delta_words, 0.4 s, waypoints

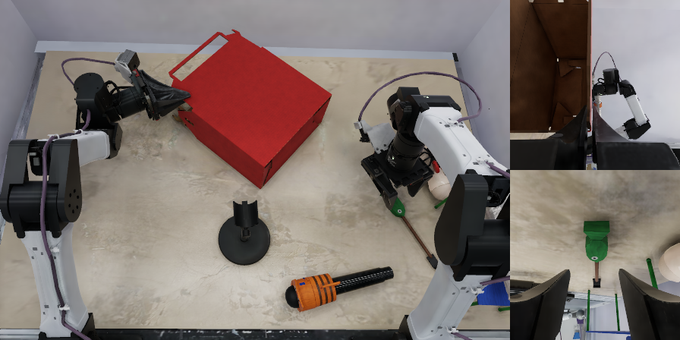R 344 808 307, 7 99 -15, 89 1 46, 60. L -137 732 514, 88 1 48, 0 -100 2, 2. Camera 862, 3 91 41, 100 -3 0

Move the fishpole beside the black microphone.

R right 9 down 26 near 5 tipaway 1 ccw 1 L right 0 tipaway 0 close 2
